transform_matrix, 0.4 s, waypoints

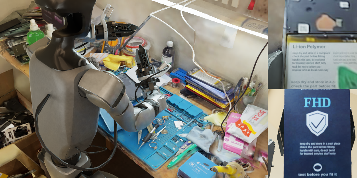R 299 27 193, 23 62 75, 45 62 -65, 80. L 313 68 249, 82 -58 -1, -44 -64 63, 70. Camera -356 -607 752, 55 55 -63, 71 -70 0
right matrix: 0.865 0.446 0.229 0.299 -0.483 0.618 0.620 0.027 0.135 -0.648 0.750 0.193; gripper: 0.080
left matrix: 0.368 -0.444 0.817 0.313 0.508 -0.640 -0.577 0.068 0.779 0.627 -0.010 0.249; gripper: 0.070

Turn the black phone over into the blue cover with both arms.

right matrix: 0.871 0.449 0.200 0.294 -0.468 0.633 0.617 0.032 0.151 -0.631 0.761 0.199
left matrix: 0.352 -0.449 0.821 0.315 0.511 -0.643 -0.571 0.072 0.784 0.620 0.003 0.254; gripper: 0.029
